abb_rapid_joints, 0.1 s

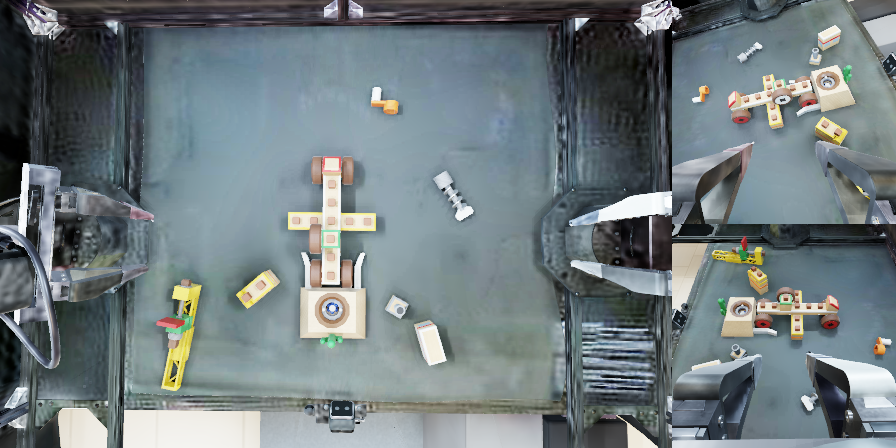R joints -1 -62 40 1 58 -1, -3 -259 316, 0 79 -61, 100 1 0, 36. L joints -4 -55 41 3 57 9, -5 235 286, -2 -73 -69, -97 18 -17, 51. Camera -1 1 700, 4 2 -100, 1 -100 -2
T_ROB_R: MoveAbsJ [-1.5,-61.9,40.2,1.0,57.8,-1.0], vmax, fine, tool0;
T_ROB_R: g_MoveTo 35.6;
T_ROB_L: MoveAbsJ [-4.0,-55.2,40.8,2.9,57.3,9.1], vmax, fine, tool0;
T_ROB_L: g_MoveTo 51.3;

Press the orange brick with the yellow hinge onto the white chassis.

T_ROB_R: MoveAbsJ [-1.0,-60.4,40.6,0.5,57.4,-0.4], vmax, fine, tool0;
T_ROB_R: g_MoveTo 34.8;
T_ROB_L: MoveAbsJ [-8.1,-47.7,40.0,5.6,56.6,21.5], vmax, fine, tool0;
T_ROB_L: g_MoveTo 51.9;
